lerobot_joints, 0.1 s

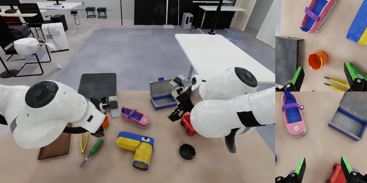R joints 41 -13 -11 -155 17 176 -33, 465 -159 108, 45 32 -84, 72 -69 12, 80. L joints -18 -20 -11 -162 22 175 29, 423 157 99, 51 -19 -84, -85 -26 -46, 88. Camera -19 15 599, 79 -1 -61, -1 -100 1
{"right_j1.pos": 40.8, "right_j2.pos": -13.0, "right_j3.pos": -11.0, "right_j4.pos": -155.4, "right_j5.pos": 16.9, "right_j6.pos": 176.1, "right_j7.pos": -32.9, "right_grip.pos": 91, "left_j1.pos": -18.5, "left_j2.pos": -20.2, "left_j3.pos": -10.8, "left_j4.pos": -161.6, "left_j5.pos": 22.2, "left_j6.pos": 175.1, "left_j7.pos": 29.3, "left_grip.pos": 100}

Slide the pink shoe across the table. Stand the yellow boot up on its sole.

{"right_j1.pos": 57.4, "right_j2.pos": -10.7, "right_j3.pos": -24.5, "right_j4.pos": -153.2, "right_j5.pos": 30.6, "right_j6.pos": 178.3, "right_j7.pos": -46.1, "right_grip.pos": 92, "left_j1.pos": -15.1, "left_j2.pos": -21.6, "left_j3.pos": -18.1, "left_j4.pos": -162.5, "left_j5.pos": 32.0, "left_j6.pos": 175.8, "left_j7.pos": 34.1, "left_grip.pos": 100}
